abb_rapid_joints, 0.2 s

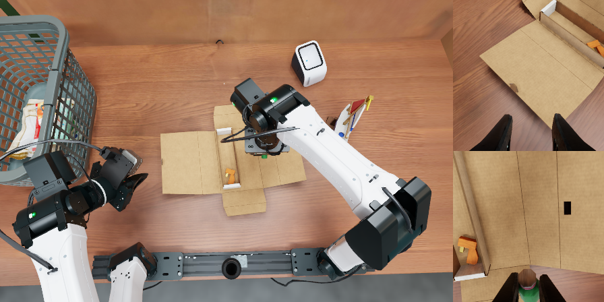R joints 34 103 90 -78 6 37, 288 -76 149, 8 -8 -99, -3 -100 8, 15. L joints 28 54 48 -61 40 57, 216 236 190, 54 -45 -71, -64 -77 0, 27. Camera 60 30 793, 33 -1 -95, -3 -100 0
T_ROB_R: MoveAbsJ [33.8,103.4,90.4,-78.4,5.9,36.5], vmax, fine, tool0;
T_ROB_R: g_MoveTo 14.7;
T_ROB_L: MoveAbsJ [28.1,54.5,47.7,-61.5,39.8,57.3], vmax, fine, tool0;
T_ROB_L: g_MoveTo 27.3;

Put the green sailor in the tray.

T_ROB_R: MoveAbsJ [36.6,117.0,101.4,-81.5,-2.3,35.4], vmax, fine, tool0;
T_ROB_R: g_MoveTo 11.2;
T_ROB_L: g_MoveTo 28.0;
